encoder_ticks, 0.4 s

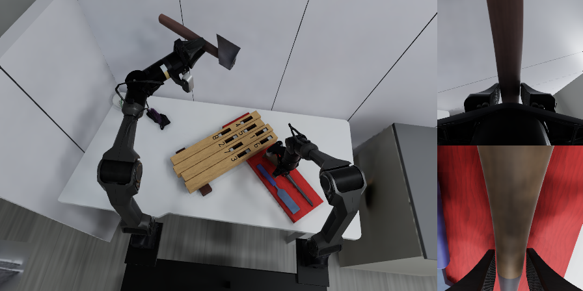R joints 19 106 -61 -5 51 -22, 297 -211 54, -5 -4 -100, 70 -71 0, 26. L joints -1 97 -97 82 -48 16, 471 145 520, 66 -74 14, -27 -6 96, 34. Camera -152 46 1089, 46 3 -89, 10 -99 2
2266,3257,1350,1986,2628,1795,26,2042,3152,942,2981,1498,2233,34

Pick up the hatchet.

2266,3257,1350,1986,2629,1796,48,2042,3152,942,2981,1498,2233,0
